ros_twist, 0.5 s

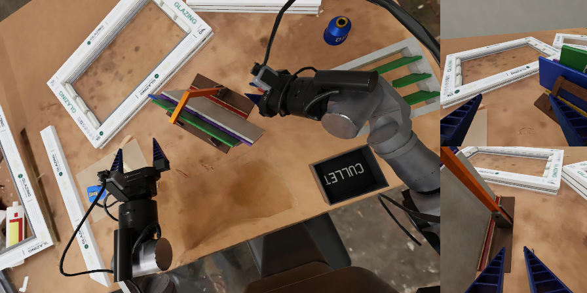R 471 -117 82, 63 57 -52, 66 -75 -2, 30. L 442 226 157, 96 -14 -25, -15 -99 -2, 103. Camera 258 -78 692, 16 17 -97, -39 -89 -22

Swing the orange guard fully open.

right_twist: {linear: {x: 0.016, y: 0.169, z: 0.151}, angular: {x: 0.19, y: -0.11, z: 0.33}}
right_gripper: {position: 0.029}
left_twist: {linear: {x: 0.000, y: 0.000, z: 0.000}, angular: {x: 0.00, y: 0.00, z: 0.00}}
left_gripper: {position: 0.103}
